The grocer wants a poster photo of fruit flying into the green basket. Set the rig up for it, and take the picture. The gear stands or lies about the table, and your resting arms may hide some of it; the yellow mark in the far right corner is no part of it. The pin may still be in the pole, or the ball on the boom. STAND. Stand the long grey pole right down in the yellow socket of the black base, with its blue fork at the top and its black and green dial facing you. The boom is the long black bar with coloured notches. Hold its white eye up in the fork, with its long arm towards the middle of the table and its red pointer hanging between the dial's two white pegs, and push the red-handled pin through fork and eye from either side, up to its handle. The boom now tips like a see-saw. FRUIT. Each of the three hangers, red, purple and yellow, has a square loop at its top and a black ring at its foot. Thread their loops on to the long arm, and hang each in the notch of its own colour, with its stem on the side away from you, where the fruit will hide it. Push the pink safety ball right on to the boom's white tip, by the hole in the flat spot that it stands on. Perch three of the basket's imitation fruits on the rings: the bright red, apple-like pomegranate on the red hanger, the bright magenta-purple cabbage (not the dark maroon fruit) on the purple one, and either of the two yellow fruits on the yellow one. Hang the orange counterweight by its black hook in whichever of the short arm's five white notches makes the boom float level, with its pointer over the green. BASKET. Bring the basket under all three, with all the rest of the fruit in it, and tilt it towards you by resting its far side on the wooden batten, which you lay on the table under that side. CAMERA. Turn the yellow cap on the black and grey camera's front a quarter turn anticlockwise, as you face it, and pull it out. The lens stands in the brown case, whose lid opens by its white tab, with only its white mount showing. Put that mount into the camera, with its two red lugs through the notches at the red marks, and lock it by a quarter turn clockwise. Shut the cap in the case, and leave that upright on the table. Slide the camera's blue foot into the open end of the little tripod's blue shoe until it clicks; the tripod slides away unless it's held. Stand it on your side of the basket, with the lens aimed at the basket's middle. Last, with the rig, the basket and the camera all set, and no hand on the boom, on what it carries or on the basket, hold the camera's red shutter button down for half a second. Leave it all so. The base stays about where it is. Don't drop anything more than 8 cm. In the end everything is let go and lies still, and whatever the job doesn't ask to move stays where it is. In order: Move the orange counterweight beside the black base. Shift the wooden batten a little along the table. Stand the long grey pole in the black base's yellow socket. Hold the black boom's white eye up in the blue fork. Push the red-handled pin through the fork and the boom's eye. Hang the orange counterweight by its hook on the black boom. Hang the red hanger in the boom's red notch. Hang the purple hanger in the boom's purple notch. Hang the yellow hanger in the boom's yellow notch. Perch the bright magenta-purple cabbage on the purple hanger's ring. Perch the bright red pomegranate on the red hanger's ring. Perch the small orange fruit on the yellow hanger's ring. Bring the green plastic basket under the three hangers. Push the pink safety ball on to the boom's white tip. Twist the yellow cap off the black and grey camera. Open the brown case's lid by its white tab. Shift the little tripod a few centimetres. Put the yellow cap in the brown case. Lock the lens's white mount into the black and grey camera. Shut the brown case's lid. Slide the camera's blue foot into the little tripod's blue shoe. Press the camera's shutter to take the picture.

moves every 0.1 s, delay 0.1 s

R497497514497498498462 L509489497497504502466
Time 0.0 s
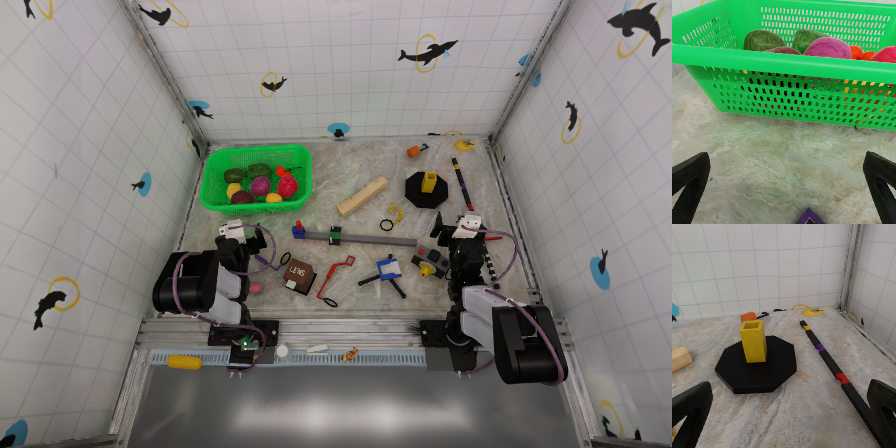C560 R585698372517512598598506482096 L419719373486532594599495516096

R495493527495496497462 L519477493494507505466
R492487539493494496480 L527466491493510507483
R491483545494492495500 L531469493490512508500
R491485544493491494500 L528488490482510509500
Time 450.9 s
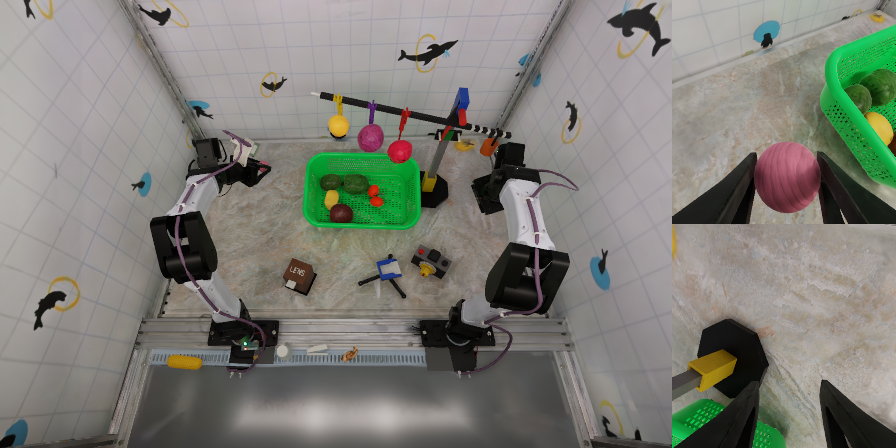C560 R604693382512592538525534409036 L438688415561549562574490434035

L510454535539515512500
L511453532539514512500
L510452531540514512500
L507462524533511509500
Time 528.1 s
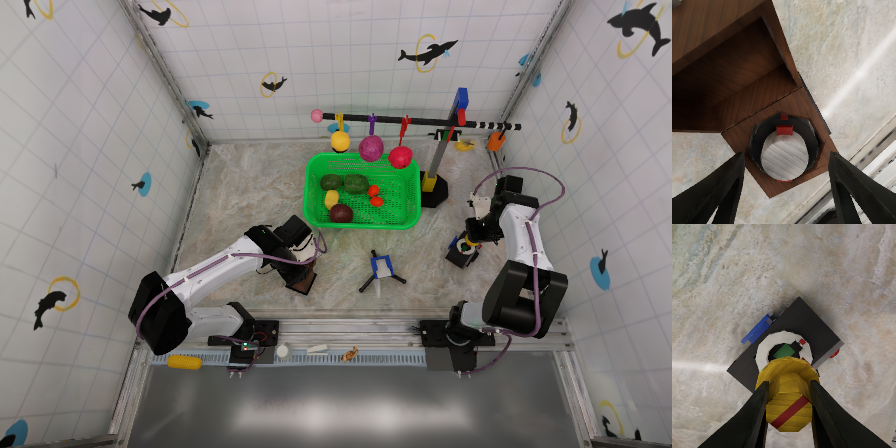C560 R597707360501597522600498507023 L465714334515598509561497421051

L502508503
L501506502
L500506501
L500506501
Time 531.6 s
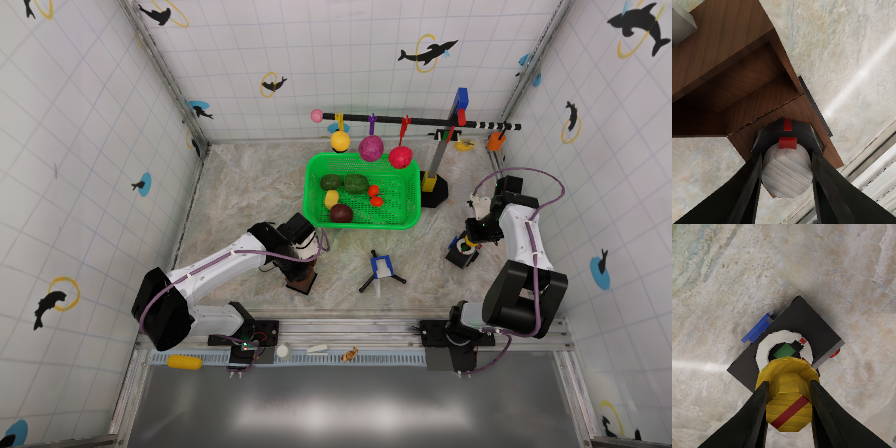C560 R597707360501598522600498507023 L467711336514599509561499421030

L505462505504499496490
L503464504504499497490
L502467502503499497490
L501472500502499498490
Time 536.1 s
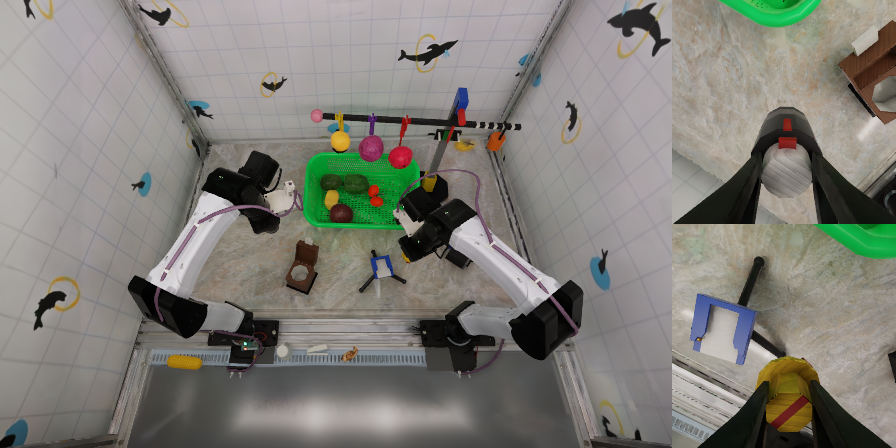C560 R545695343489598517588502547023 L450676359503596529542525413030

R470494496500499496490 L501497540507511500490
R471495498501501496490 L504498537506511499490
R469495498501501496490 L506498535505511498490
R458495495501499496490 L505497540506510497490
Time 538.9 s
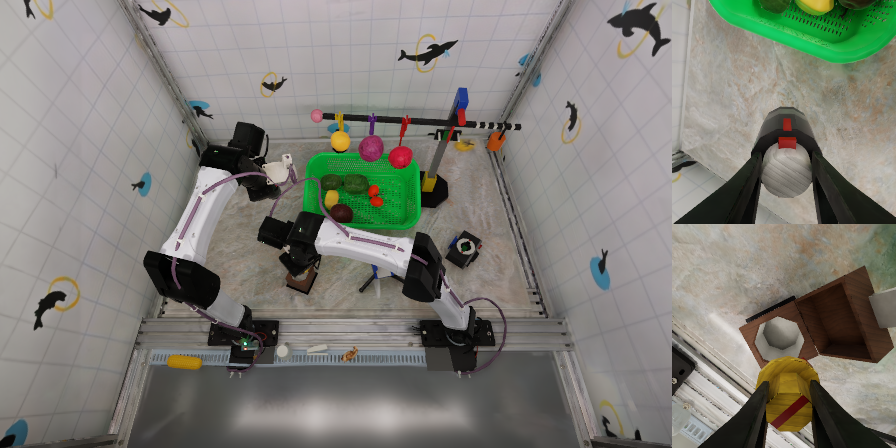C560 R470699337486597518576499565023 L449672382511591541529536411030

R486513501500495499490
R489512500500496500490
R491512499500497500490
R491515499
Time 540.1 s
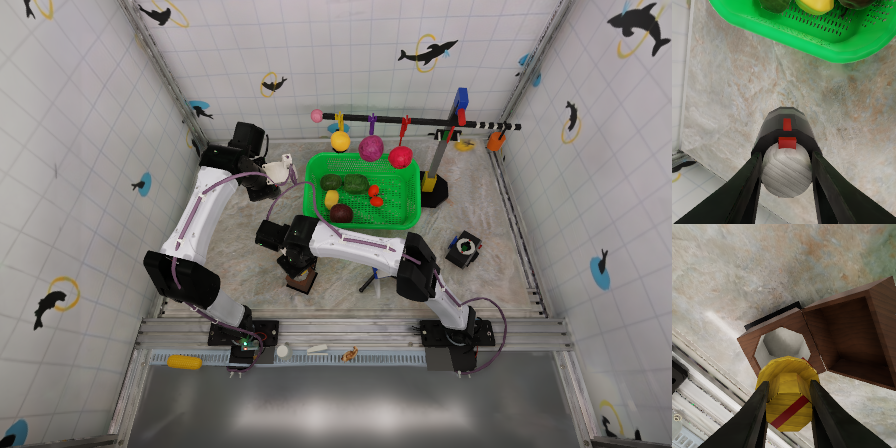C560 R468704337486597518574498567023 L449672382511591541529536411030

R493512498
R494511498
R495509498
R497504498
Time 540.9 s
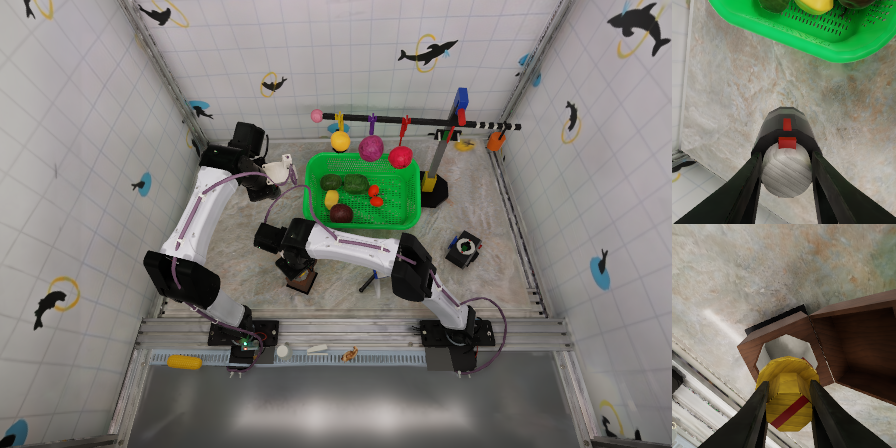C560 R467707337487598517573498568023 L449672382511591540529536411030

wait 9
R499502501
R499506502
R498509503
R498513503499500500490
R499517503
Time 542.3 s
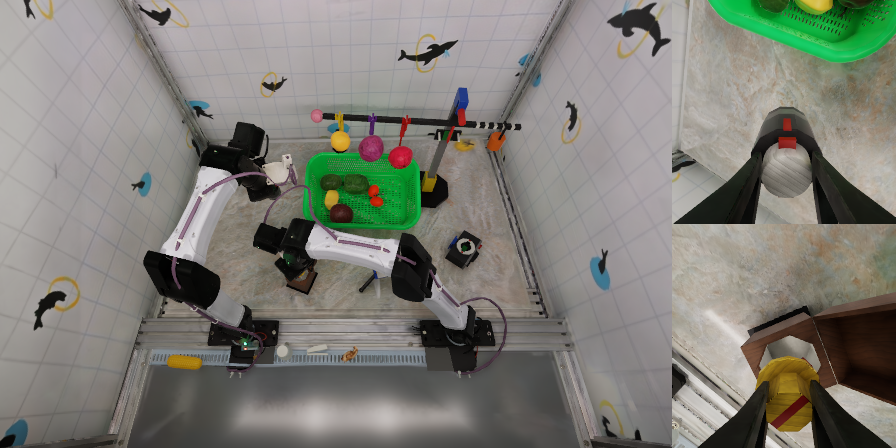C560 R466707337486597517573498569023 L449672382511591540529536411030

R501520502
R501522502
R500522502
R499522502
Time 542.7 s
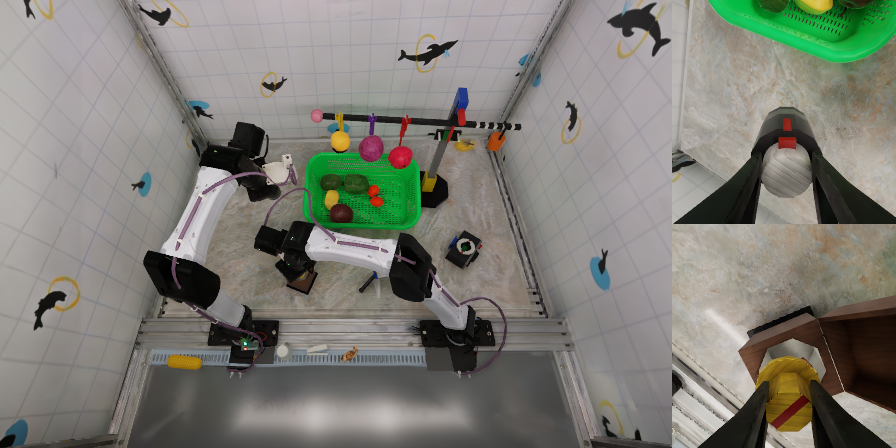C560 R466710337486598516573499569023 L449672382511591540529536411030

R499521502
R500520502
R501519503
R501519503
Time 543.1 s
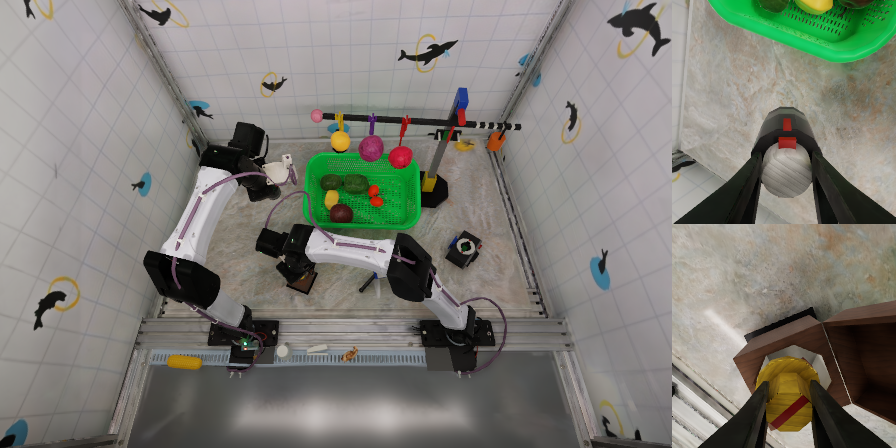C560 R466713337486598517573499569023 L449672382511591540529536411030

R501520502
R501517502
R502519502
R502517502
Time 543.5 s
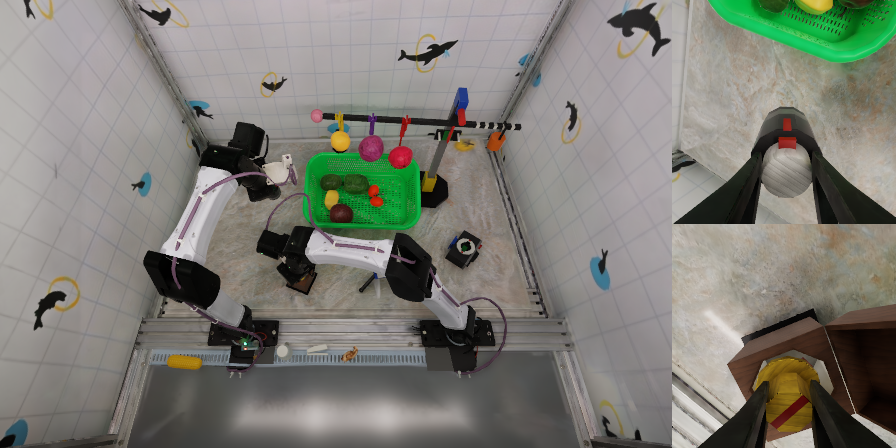C560 R466715337485598517573499569023 L449672382511591540529536411030

R502516502
R502514502
R502513502
R502513502
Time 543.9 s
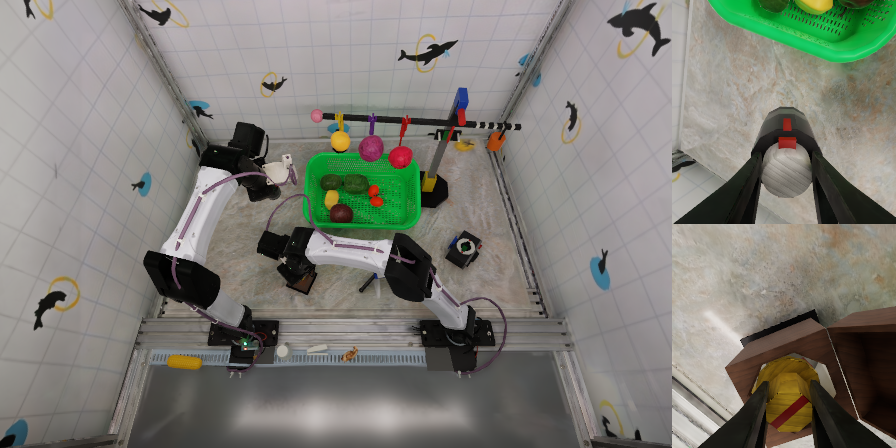C560 R465716337485597517572499569023 L449672382511591540529536411030

R502513502
R502511501
R502507500
R501502500
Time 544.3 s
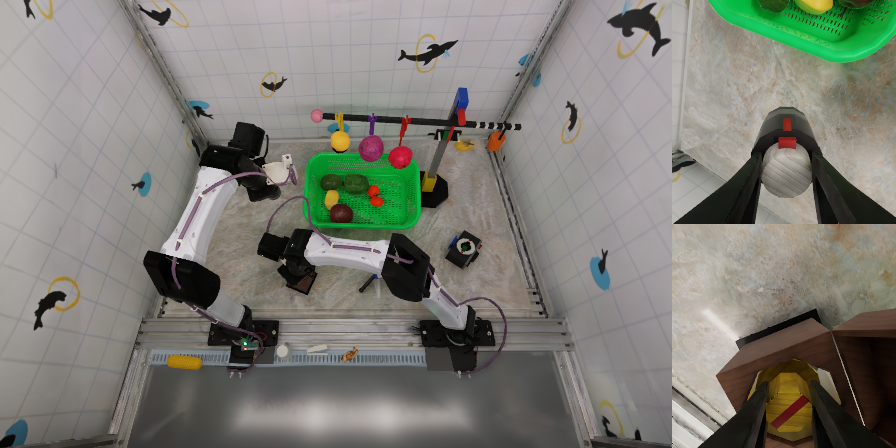C560 R466719337487598516572498569023 L449672382511591540529536411030

hold
hold
hold
hold
R500499500500500500514
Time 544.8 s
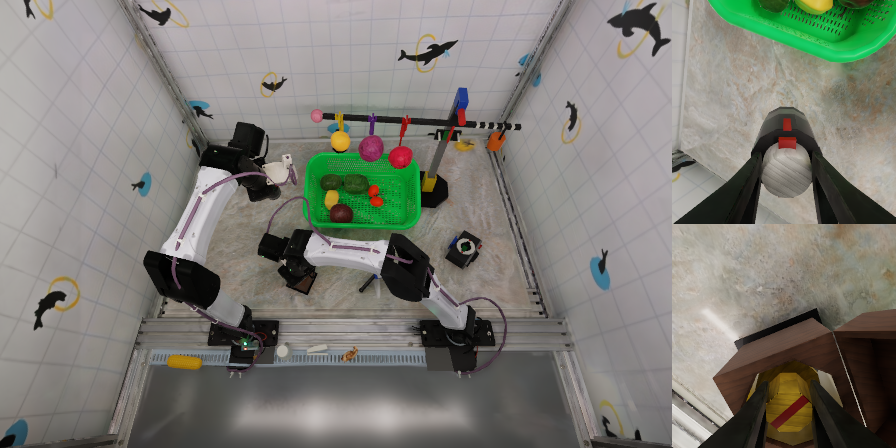C560 R466720337487598516572498569023 L449672382511591540529536411030

R501499500500500500509
R500499500500500500506
R501500499
hold
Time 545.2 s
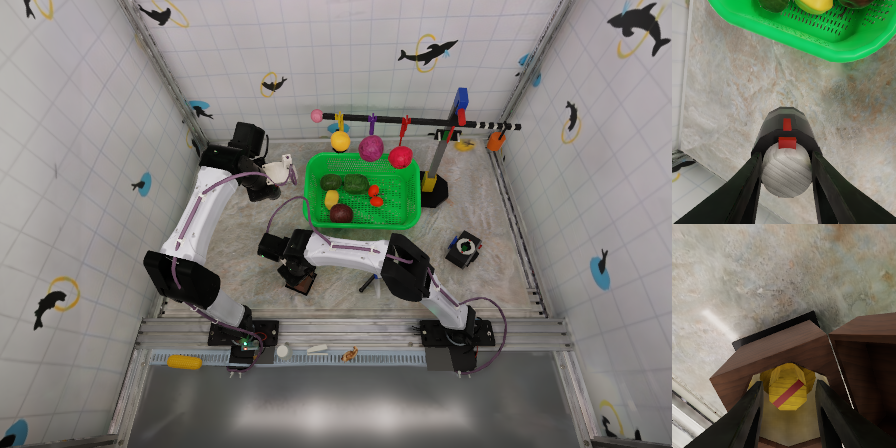C560 R465720337486598517572498569031 L449672382511591540529536411030

hold
R502499500 L502499498500500498490
R502499500 L504498496500501496490
R502496500 L508495492501502491490
R501493499 L513491487501504486490
R501485499 L519486482502505479490
R501477498 L525476479505507474490
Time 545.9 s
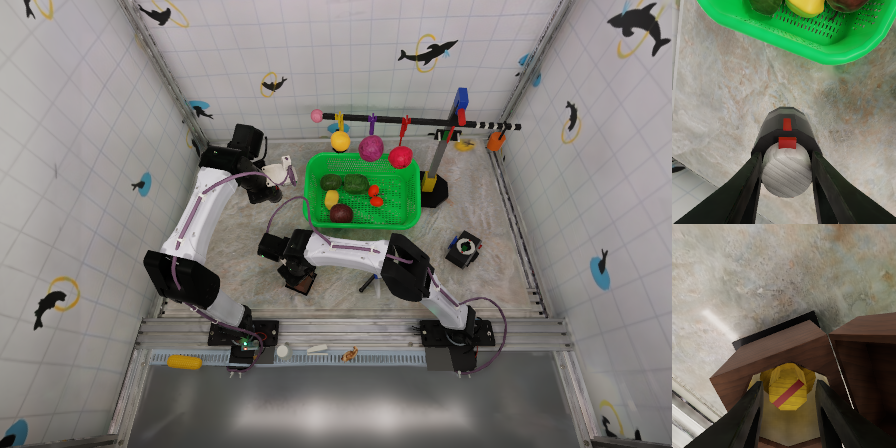C560 R465720337486598516572499569031 L450675380518592536531530410030

R503467497 L529470477507507471490
R504459496 L532468478508508469490
R506457493501500501500 L533469479507508468490
R508456490502499501500 L533470480506508467490
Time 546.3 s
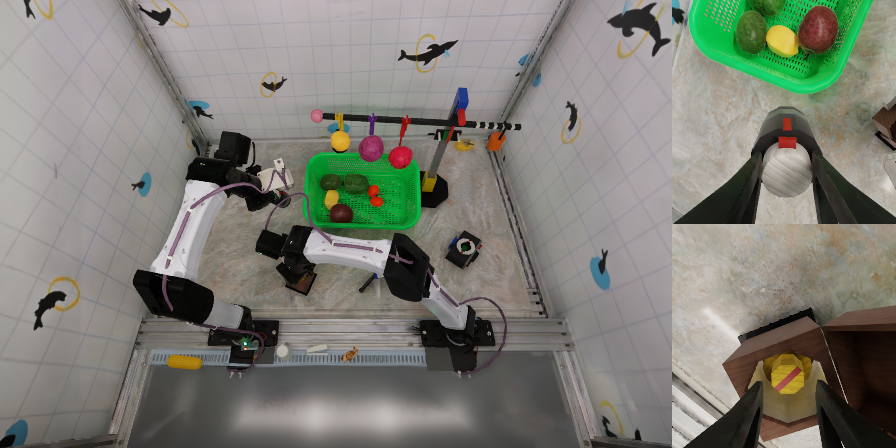C560 R466715337487598516572498569031 L454671373538585537532525409030

R508461485502498502500 L534469480506508466490
R507462481504497503500 L534467479507509466490
R505464478505496505500 L534464478508509466490
R506470478505495505500 L533462478508509466490
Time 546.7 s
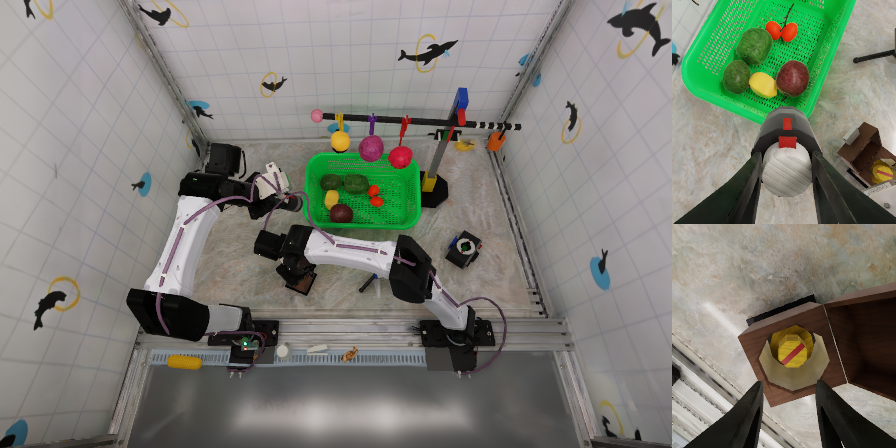C560 R467710333488598515571498571031 L460668367560572535534517407030

R507476479506496504500 L534461477508510466490
R504479482507496505500 L533461476507510466490
R503478484507497506500 L532460476507511466490
R501476485508497508500 L531459475508511466490
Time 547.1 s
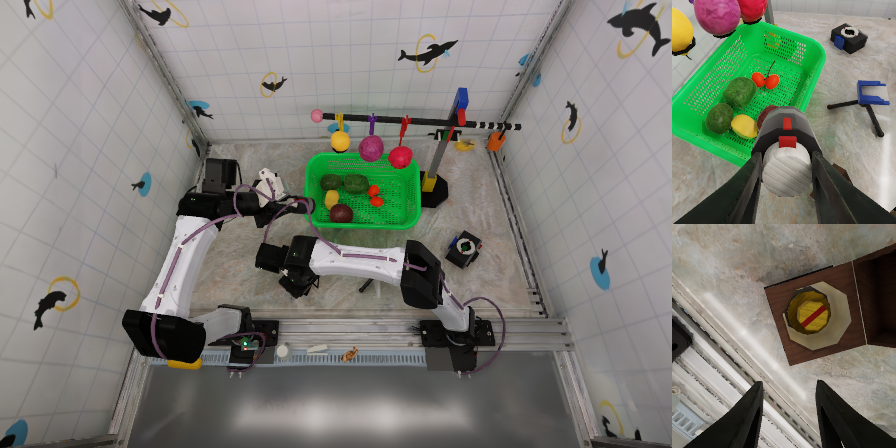C560 R470708324489598515565496576031 L468664361581549533534509406030

R500473487508497510500 L530458475509511466490
R500472487508498510500 L530457473509511466490
R500471488507498511500 L530454472509512466490
R500472488507498511500 L528451472510512467490
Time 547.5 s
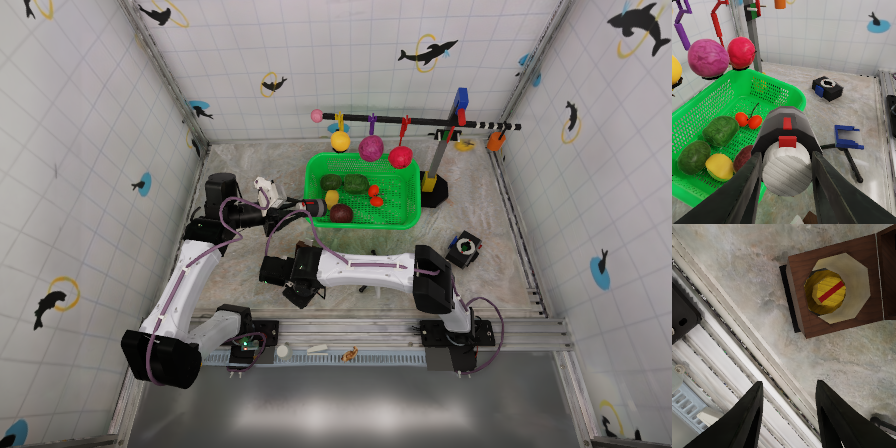C560 R472707319486597517562495579031 L474662356591527531532501405030

R501472488507499511500 L525450472511511467490
R501472488507499512500 L523449470511510467490
R501471489507500512500 L519450470511509469490
R502470490506500513500 L515450472512507471490
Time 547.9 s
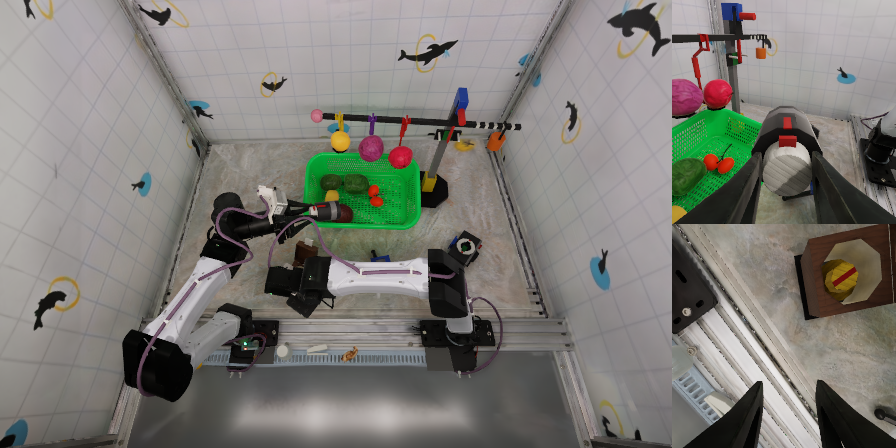C560 R475704313481596519558495581031 L483659350597501524524493403029

R503467491506500514500 L509453478512504476490
R505465491505501515500 L505461484510502480490
R507460491504501517500 L501471490507500485490
R509455491504502519500 L498478492505500489490
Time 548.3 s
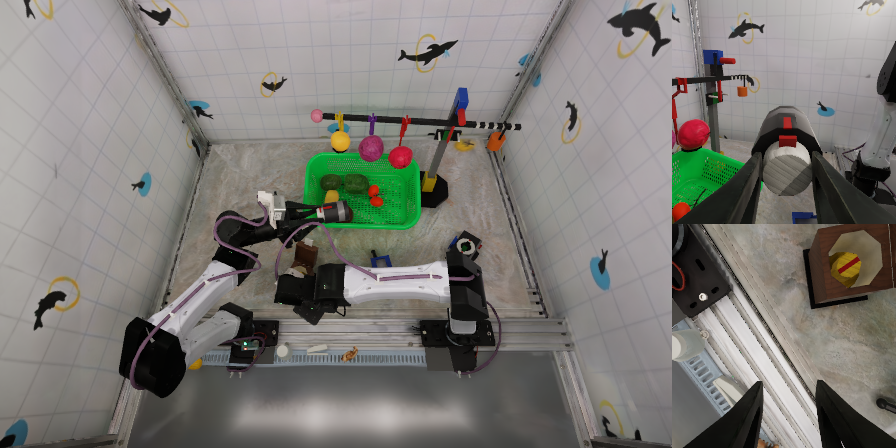C560 R478700309475595520556497583031 L487651345597482517517496401029

R513450493502503521500 L498483494504499492490
R515446495500503523500 L498486494504499494490
R510454498500503520500 L499489495503499495490
R510454501499504520500 L499491495503499496490
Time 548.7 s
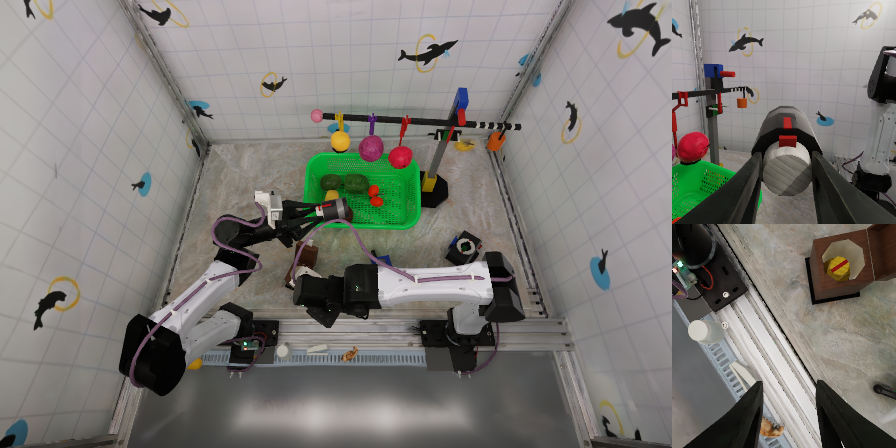C560 R485690306462590521556505583031 L487649345596477517517497401029

R511455504497505520500 L499492496503500497490
R513458505496505519500 L498494497502500498490
R516453507494505520500 L499495497
R517451510493505521500 L499497498
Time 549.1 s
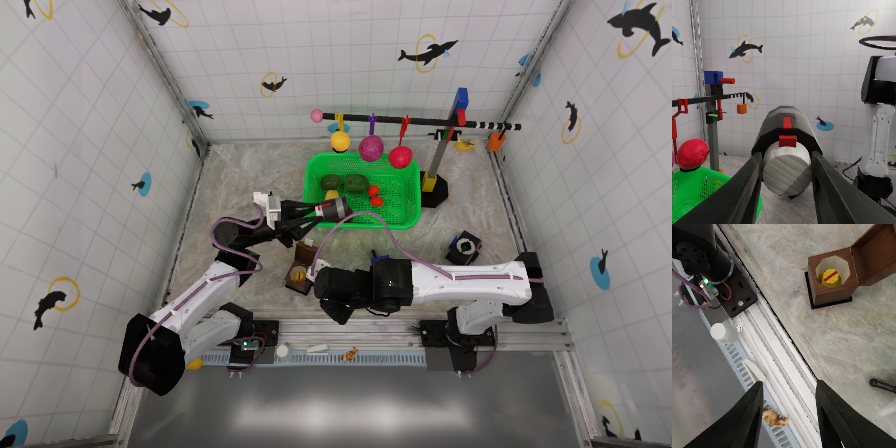C560 R491680306451585520557514581031 L487647344595474517517498401029

R518453510492504520500 L499499498
R521453510492503520500
R522453510491502520500
R525454509491501520500
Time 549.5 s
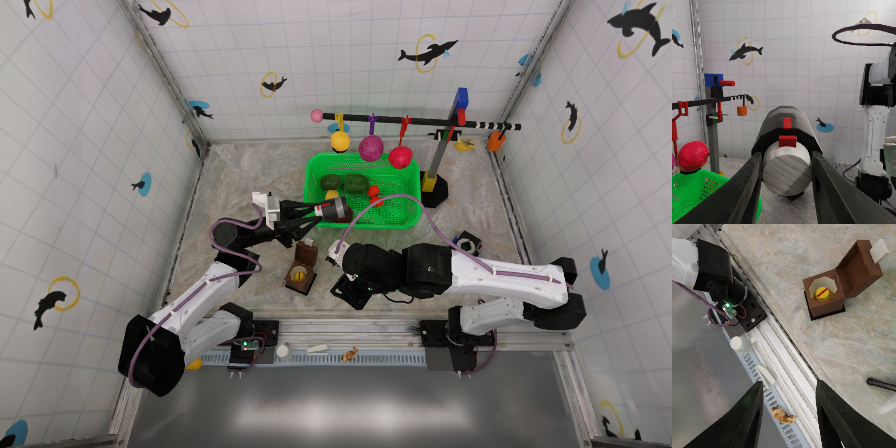C560 R498669311439577517558529576031 L487647344595474517517499401029

R526455508491499520500
R528456506491497520500
R526460504492495518500
R523461506491492519500
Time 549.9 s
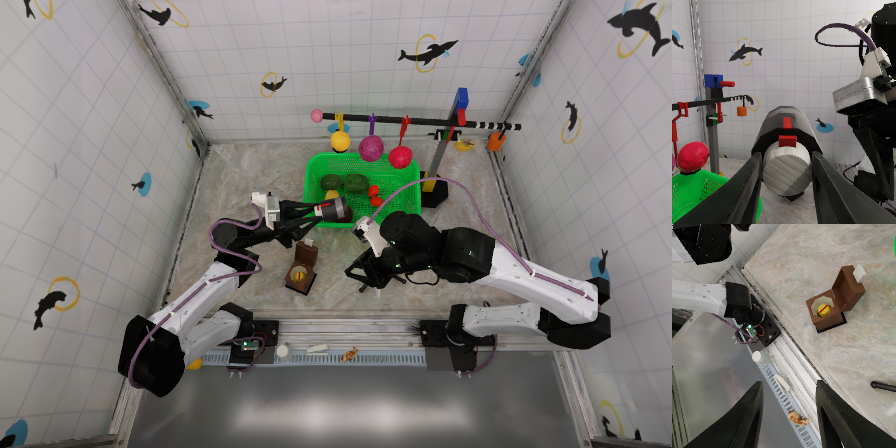C560 R507657317427567514555546569031 L487647344595473517517499401029

R520460507490489521500
R514464503493489518500
R508461503494486520500
R504458507494484522500
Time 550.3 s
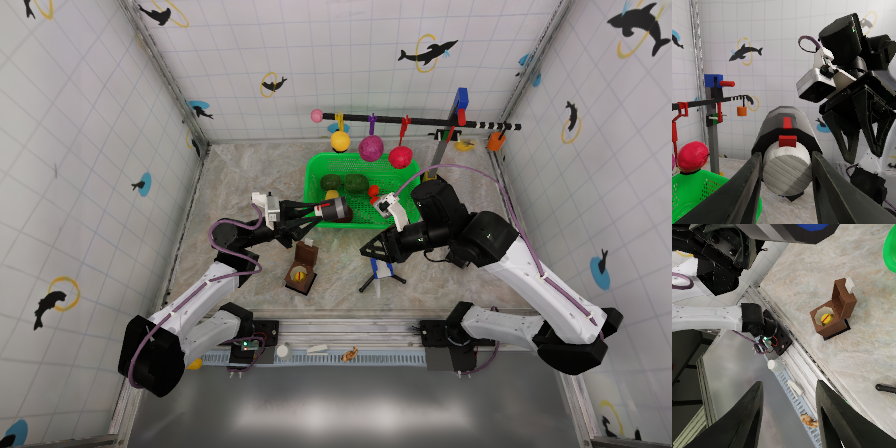C560 R514651325417556505547563562031 L487647344595474517517499401029

R503462510495487520500
R501467513495487519500
R500468514495486520500
R501467521496489520500
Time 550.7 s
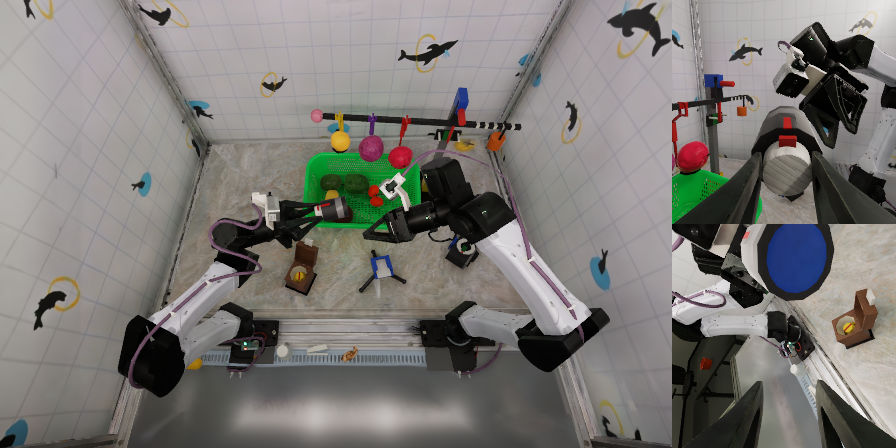C560 R515647334411545496536575556031 L487647344595473517517499401029

R500471521496490518500
R498473514498491517500
R497472510501492516500
R498474508502494514500
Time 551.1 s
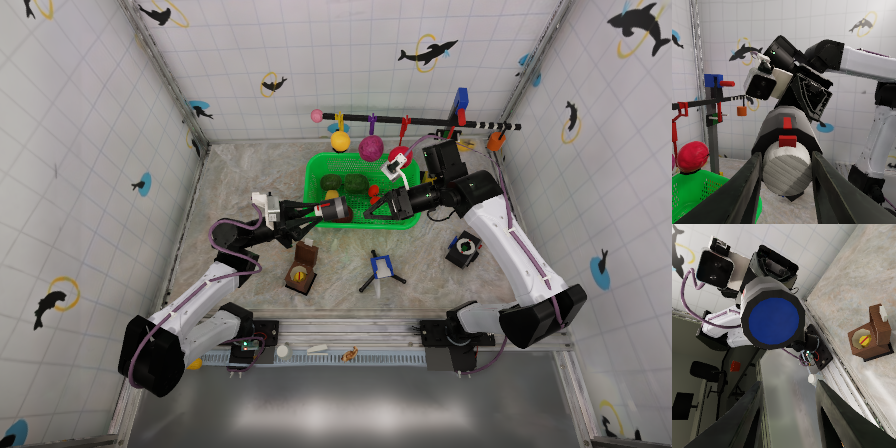C560 R515646344406533488524584549031 L487647344595474517517499401029

R498475506504495512500
R497478506503496510500
R496479505503496509500
R495481506503497508500
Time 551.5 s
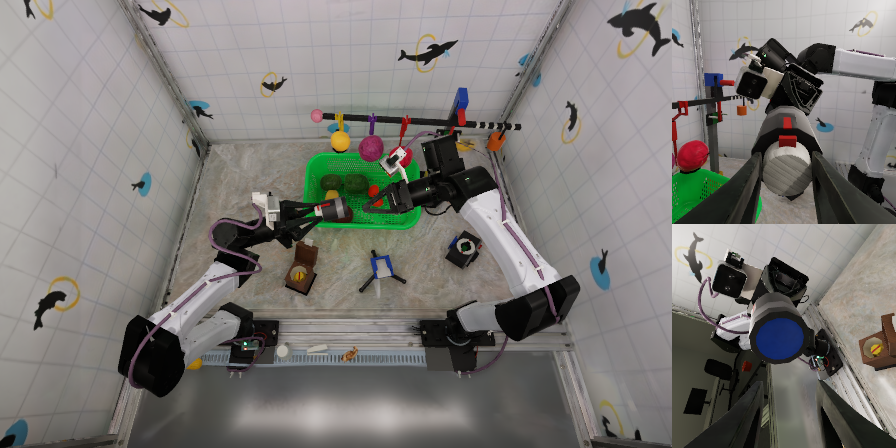C560 R514644347405527485517586547031 L487647344595474517517498401029

R495482506503497508500
R496482503503498507500
R495484500503498506500
R493487498503498505500
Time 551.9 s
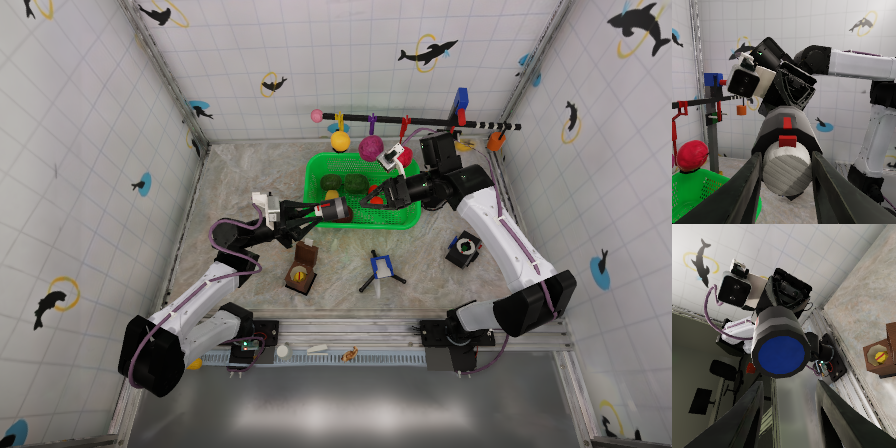C560 R513643349404524485514587547031 L487647344595474517517498401029

R495489497503498505500
R496490496503498504500
R498488494504498504500
R498488494504497504500
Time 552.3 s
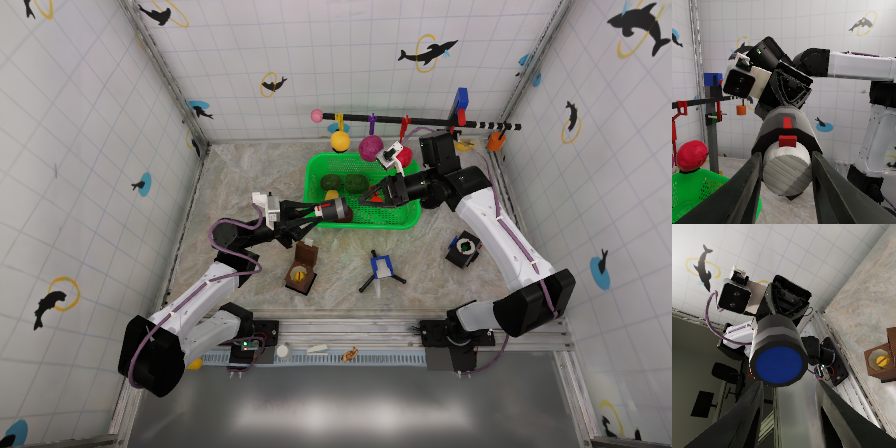C560 R512643351404522485513588546031 L487647344595474516517498401029

R498488493504497503500
R499489493504497503500
R499489493504497503500
R500489495504498503500
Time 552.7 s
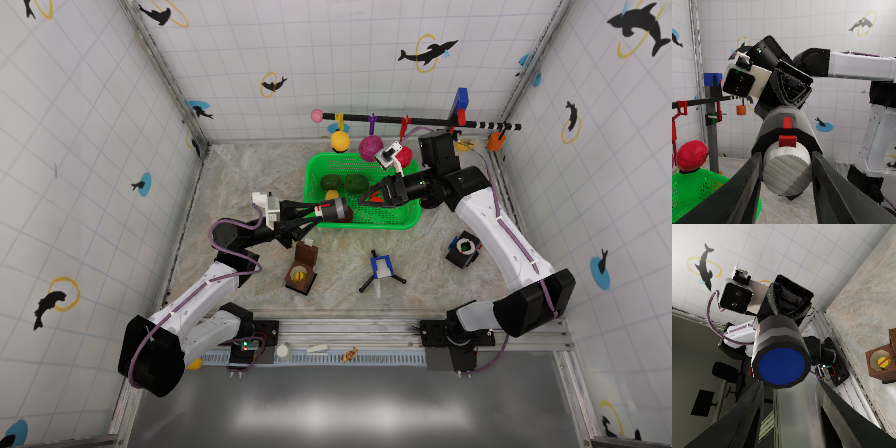C560 R511643350404522485513588546031 L487647344595474516517498401029

R500490495504499503500
R501491496503499502500
R501493497
R501497498
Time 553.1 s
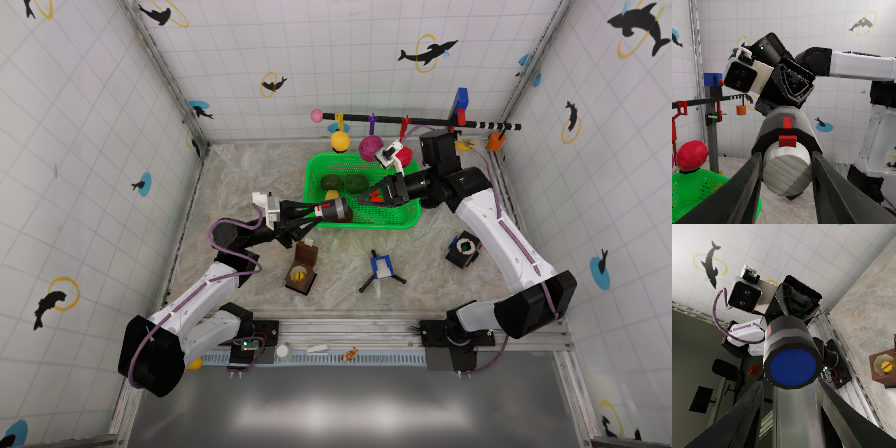C560 R511640349403520484509586549031 L487647344595474516517498401029

hold
hold
hold
R491503498499501501537
R484506497499501503537
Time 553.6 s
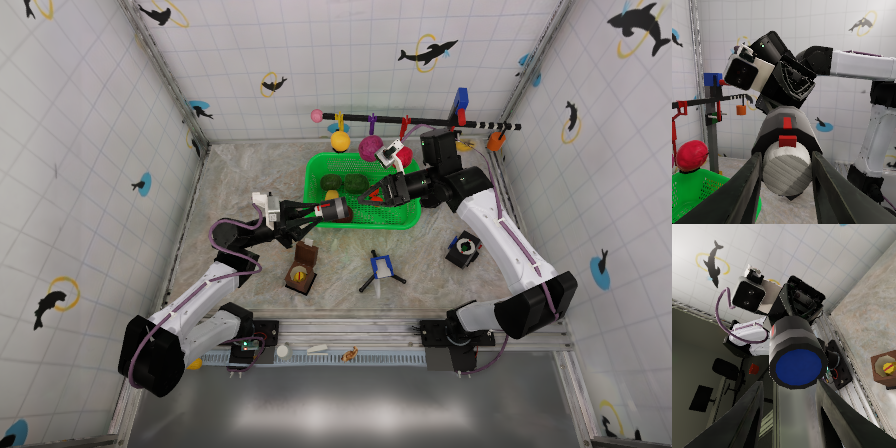C560 R511640349403519483509586550040 L487647344595474516517498401029

R481509497499502503520
R481508504499504502500
R483506510500506501500
R484506511500506501500
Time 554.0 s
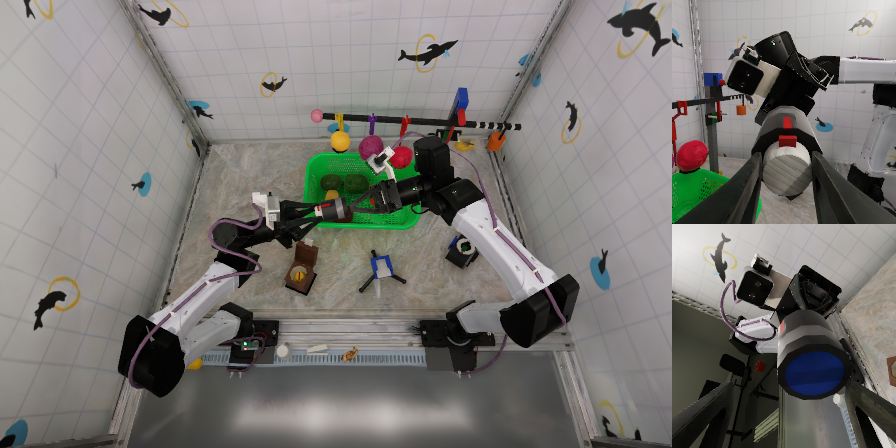C560 R506641345403516480504587549068 L487647344595474517517498401029

R487508510500506500500
R486509508500505500500
R484511507500504499500 L503501499
R482512505 L503501498
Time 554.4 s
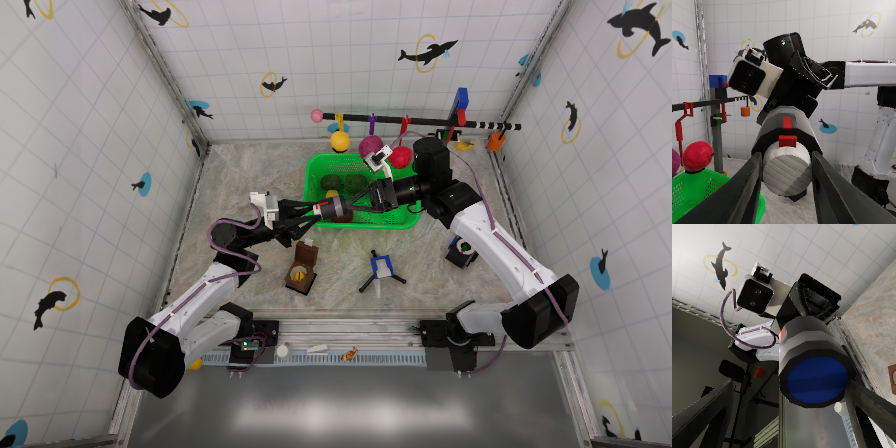C560 R504640346403515483505587549068 L486646345594473519519498402029

R483512504 L504502497
R483513503 L505502496
R483514502 L505502496500503501490
R483514501 L506502495500503501490
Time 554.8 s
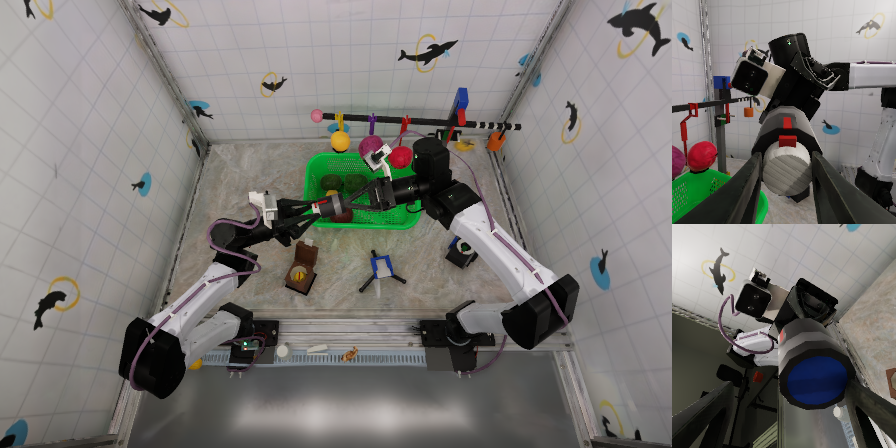C560 R504640347402515486506587549068 L485646345594473520520498402029

R484514500 L506503495500504501490
R484514500 L506503495500504501490
R485514500 L507503495500504501490
R485514499 L507503495500504501490
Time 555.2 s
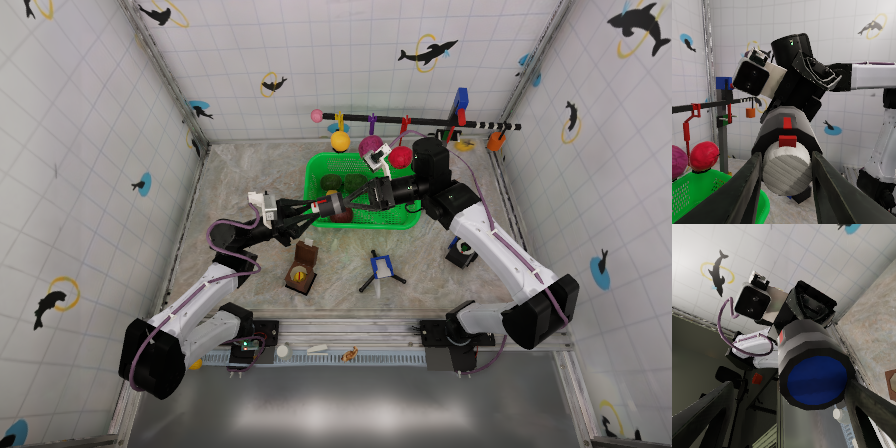C560 R503639347402515487507587549068 L485646345594472521521498402029

R485514499 L507503494500505501490
R485514499 L507503494500505501490
R485514499 L507503494500505501490
R485514499 L507502494500505501490
R485514499 L507502494500505501490
R485514499 L507502494500505501490
R485514499 L507502495500504501490
R485514499 L507502495500504501490
R500500500500500500500 L507502494500505501490
L507503494500505502490
L507503494500505502490
L507503495500504501490
R498501501 L506502496499504501490
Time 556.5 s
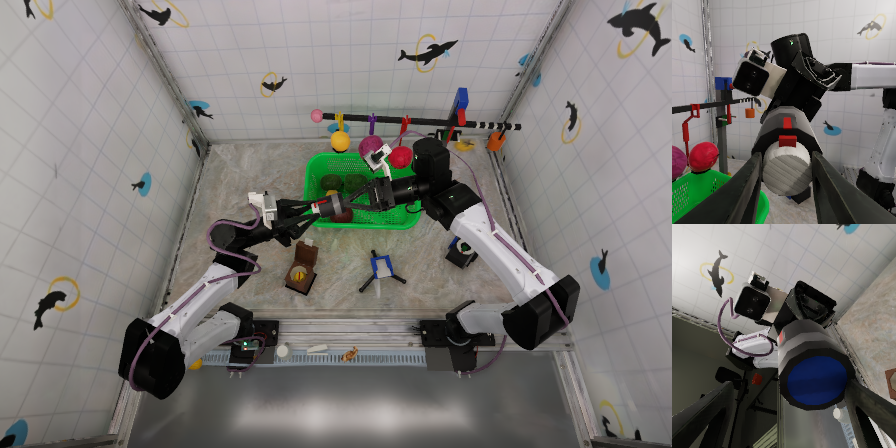C560 R503639347402516487507587548068 L485646345594472521521499402029

R498501501 L505502497499504501490
R497501502 L505503497499503501490
R497501502 L505502497500503501490
R501499504501501501512 L505502497500503501490
R505498506502501501512 L505502497499503501490
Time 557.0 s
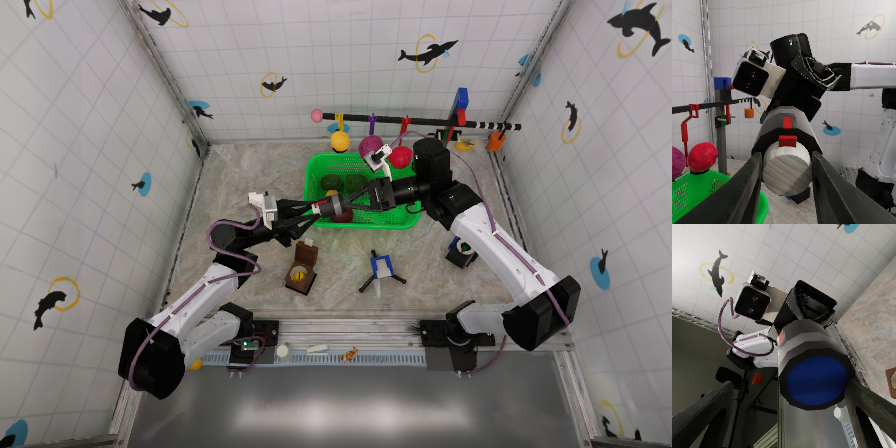C560 R504639346402515487507587548071 L485646345594472520521499402029

R506500508501502500507 L505502497500503501490
R507502510 L503501498
R506505510501501499500
R505507510
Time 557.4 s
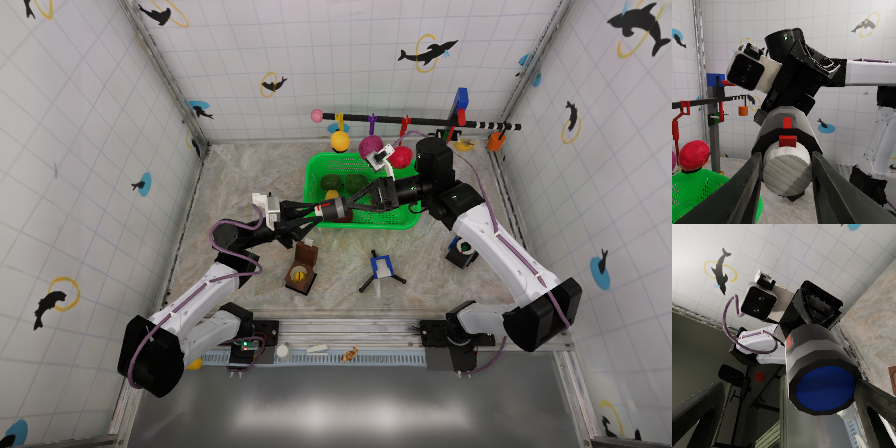C560 R505639346402515485506587548080 L487647344595474517517498401029

R504509510 L498497502
R503513511499500498500 L497496504
R503515511 L497496504
R503515511498500498500 L497496504
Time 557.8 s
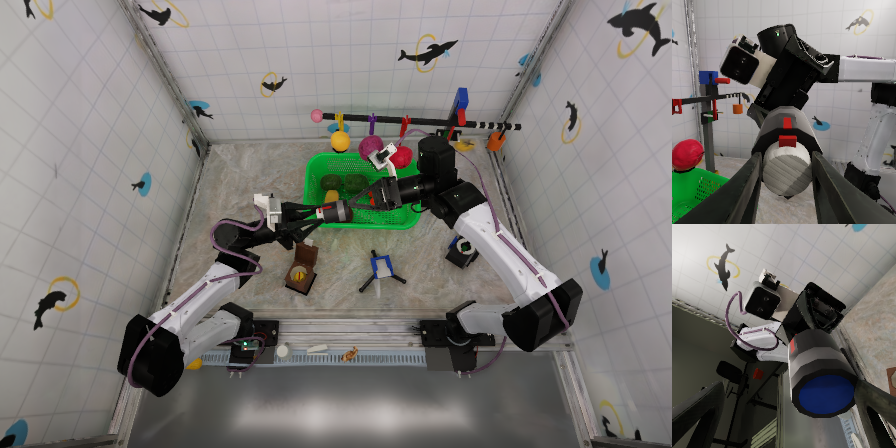C560 R506638346402514484504586551080 L487648343595474515515498401029

R502514511498501498500 L498496504
R501513510498501498500 L498497503
R500513511497502497500 L498497503
R500513511497502497500 L498497503
